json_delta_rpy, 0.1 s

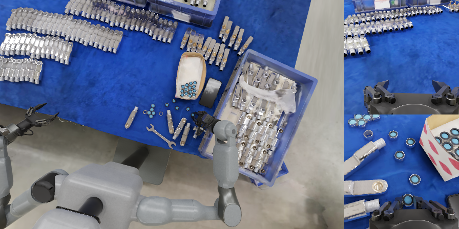R 468 -322 16, 15 44 -89, 96 -29 2, 23. L 292 450 120, 75 -32 -58, -37 -93 3, 89. Camera 398 -209 1053, 4 1 -100, 26 -97 0

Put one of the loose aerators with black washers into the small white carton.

{"right": {"position": {"x": 3.9, "y": 1.4, "z": 20.7}, "rotation": {"roll": 0.3, "pitch": -0.5, "yaw": 0.1}, "grip": 0.00}}
